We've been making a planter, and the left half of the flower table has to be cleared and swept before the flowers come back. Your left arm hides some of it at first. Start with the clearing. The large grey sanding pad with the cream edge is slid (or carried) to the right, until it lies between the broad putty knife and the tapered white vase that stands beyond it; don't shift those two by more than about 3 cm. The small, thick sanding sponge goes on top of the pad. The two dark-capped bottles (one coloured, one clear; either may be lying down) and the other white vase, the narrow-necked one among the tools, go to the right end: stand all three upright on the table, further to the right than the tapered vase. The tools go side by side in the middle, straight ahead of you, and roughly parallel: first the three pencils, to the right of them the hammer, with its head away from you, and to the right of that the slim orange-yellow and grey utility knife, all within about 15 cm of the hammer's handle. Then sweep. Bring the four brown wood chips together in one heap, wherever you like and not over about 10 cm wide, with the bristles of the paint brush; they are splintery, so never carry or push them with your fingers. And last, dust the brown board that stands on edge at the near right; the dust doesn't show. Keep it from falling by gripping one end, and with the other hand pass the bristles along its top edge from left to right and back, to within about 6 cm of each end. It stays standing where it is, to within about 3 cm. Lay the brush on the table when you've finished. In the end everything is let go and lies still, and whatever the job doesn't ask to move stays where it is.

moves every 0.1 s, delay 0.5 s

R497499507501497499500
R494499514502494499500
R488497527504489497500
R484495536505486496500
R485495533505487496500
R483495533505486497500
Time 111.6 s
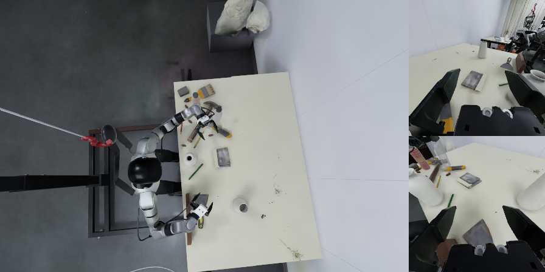C578 R504808226552548571578507438082e440797185 L513797309548507413413495451082e451798329

R481495536505485497500
R481494535505485496500
R478494535506485496500
R476493536506485496500
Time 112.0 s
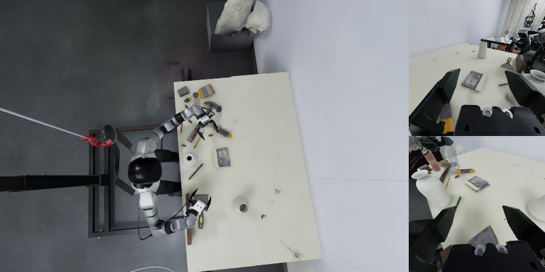C578 R500807234545543578585507447082e441799187 L513797309548507413413495451082e451798329

R477493534506486496500
R477493531505487497500
R478494526505488497500
R480494523504489497500
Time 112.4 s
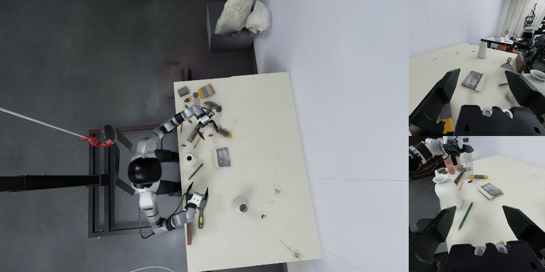C578 R495805245534536587592506462082e442801189 L513797309548507413413495451082e451798329

R483495520504490498500
R486496516503492498500
R488497513502494499500
R489497511502495498500
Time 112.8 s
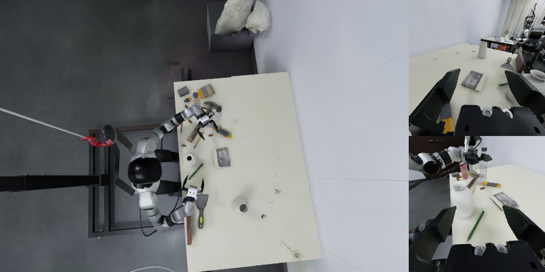C578 R488803256521529593597504477082e444804191 L513797309548507413413495451082e451798329

R490498510502495499500
R491498509502496499500
R492498509501496499500
R492497509502496498500
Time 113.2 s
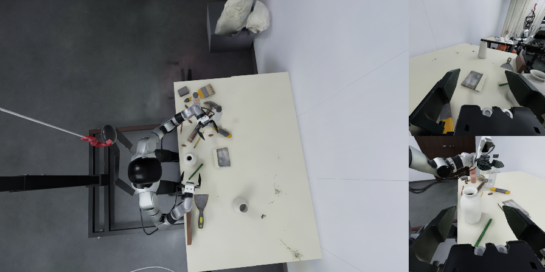C578 R483801262512524596599502487082e445806193 L513797309548507413413495451082e451798329

R493498507501496499500
R494499505501497499500
R496500503
R497500502
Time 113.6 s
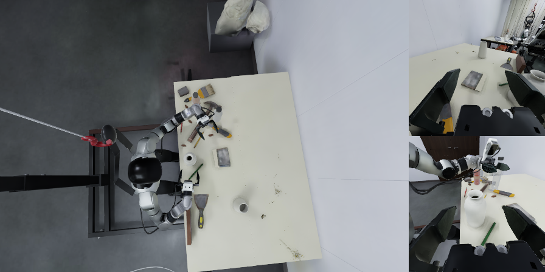C578 R481800264509522597600501491082e445806194 L513797309548507413413495451082e451798329

R497500502
R497500502
R497500502
R497500502
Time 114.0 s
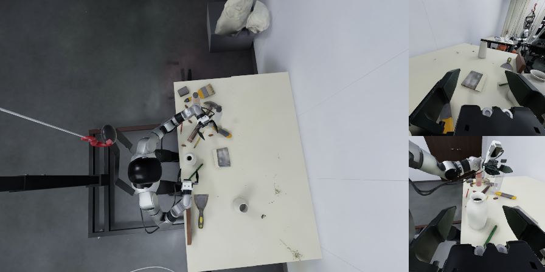C578 R480800266507521597600500493082e446807195 L513797309548507413413495451082e451798329

R497500502
R497500502
R497500502
R498501502
R499500501
R500500501
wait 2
